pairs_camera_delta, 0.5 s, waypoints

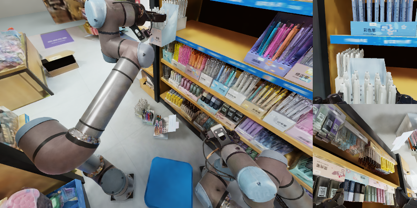R 286 120 605, 6 -33 94, -100 3 7, 88. L 12 -413 565, 67 -42 61, 73 50 -46, 73. Camera 966, -3 -65 -76

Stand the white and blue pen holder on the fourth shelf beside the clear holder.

L: position x=+83 y=-54 z=+15 rotation rx=+0.7 ry=+5.9 rz=+6.3 grip=-40
